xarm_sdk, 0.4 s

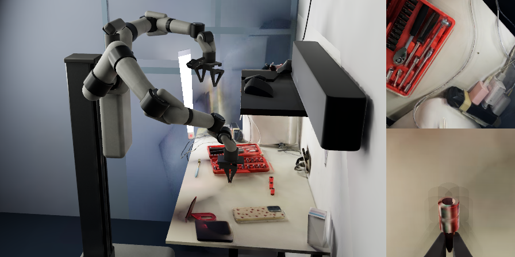R 467 -138 22, -1 -1 -100, 100 4 -1, 5. L 355 175 339, -3 1 -100, -70 71 2, 89. Camera 489 -1752 825, -10 93 -34, 99 10 0
right.set_servo_cartesian([467.2, -138.2, 22.4, -179.4, 0.4, 92.1])
right.set_gripper_position(43)
left.set_servo_cartesian([354.6, 174.9, 339.0, 178.6, -0.7, -135.6])
left.set_gripper_position(842)

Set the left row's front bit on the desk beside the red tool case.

right.set_servo_cartesian([470.3, -136.5, 16.3, -180.1, 0.2, 92.1])
right.set_gripper_position(0)
left.set_servo_cartesian([354.5, 175.0, 338.9, 178.6, -0.7, -135.6])
